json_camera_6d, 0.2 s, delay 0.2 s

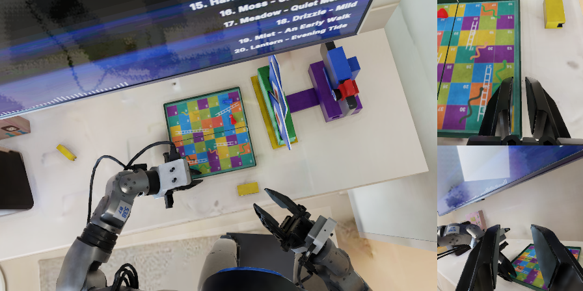R 79 95 675, -72 -67 -16, 60 -73 34, 30. L -46 69 845, 79 -4 61, 20 96 -19, 12. Camera 850, -12 -18 -98
{"right": {"position": [0.079, 0.095, 0.675], "rotation": [0.346, -0.148, -0.927, 0.596, -0.728, 0.338], "gripper": 0.030}, "left": {"position": [-0.046, 0.069, 0.845], "rotation": [0.574, -0.272, -0.773, 0.199, 0.961, -0.191], "gripper": 0.012}}

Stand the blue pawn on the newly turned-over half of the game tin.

{"right": {"position": [0.079, 0.095, 0.675], "rotation": [0.347, -0.147, -0.926, 0.595, -0.728, 0.339], "gripper": 0.031}, "left": {"position": [-0.067, 0.068, 0.826], "rotation": [0.574, -0.275, -0.771, 0.197, 0.961, -0.196], "gripper": 0.012}}
